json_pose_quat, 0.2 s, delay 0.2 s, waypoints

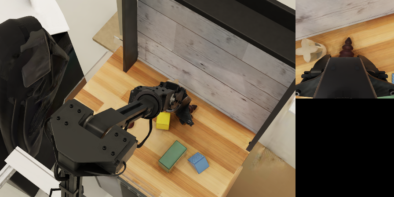R 345 0 33, 35 -9 -93, -28 -96 -1, 45. Camera 14 -150 853, 35 25 -90, 58 -82 0
{"arm": {"position": [0.345, 0.000, 0.033], "rotation": [0.020, 0.973, -0.142, 0.180], "gripper": 0.045}}

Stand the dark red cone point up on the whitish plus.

{"arm": {"position": [0.343, 0.000, 0.023], "rotation": [0.022, 0.973, -0.140, 0.182]}}
